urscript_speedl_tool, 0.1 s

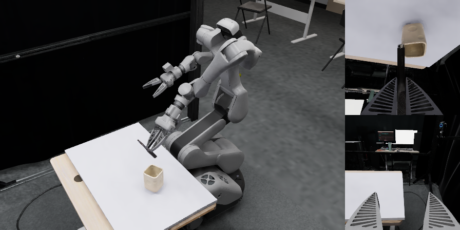R -147 1065 1822, -79 35 -50, -53 -1 85, 119. L -109 1061 1262, -56 63 -55, 73 5 -68, 18. Base. Camera 1309, 0 56 83, 100 0 0

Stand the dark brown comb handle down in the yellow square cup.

speedl(in_tool([0.000, 0.000, 0.000, 0.00, 0.00, 0.00]), a=5) # right
rq_move(2) # right
speedl(in_tool([-0.032, 0.095, 0.038, 0.04, -0.45, 0.17]), a=5) # left
rq_move(248) # left
set_base([0.000, 0.000, 0.00])
